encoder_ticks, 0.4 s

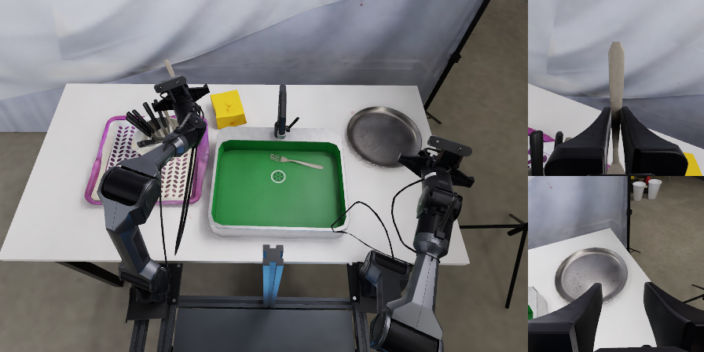R joints -18 44 -39 -3 30 4, 240 -422 288, 77 -39 -50, -44 -90 1, 39. L joints -23 107 -70 -72 -42 53, 525 249 254, 92 33 -21, 35 -93 7, 10. Camera -170 3 974, 47 -1 -88, -2 -100 0
1843,2553,1607,2009,2388,2090,39,1785,3263,1250,1225,1574,2646,10

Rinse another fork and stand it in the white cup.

1843,2553,1607,2009,2388,2090,40,1792,3292,1211,1150,1480,2705,0
